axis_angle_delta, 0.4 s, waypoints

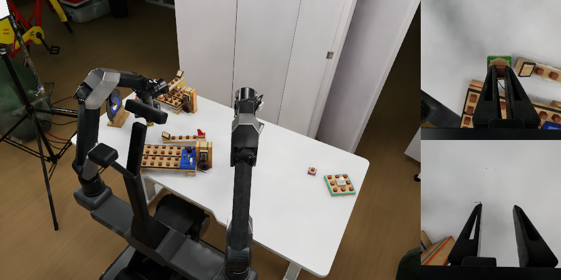R 450 -145 156, 50 2 -87, 4 -100 -1, 36. L 325 278 124, 24 22 -95, 69 -72 1, 12. Camera -457 -517 1042, 61 38 -69, 53 -85 0

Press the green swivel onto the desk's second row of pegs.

right position: 4.6 -15.1 0.4; rotation: 0.42 -0.62 0.66 5.4; gripper: 3.7
left position: -8.9 -10.6 -0.4; rotation: 0.04 -0.04 -1.00 12.7; gripper: 0.0
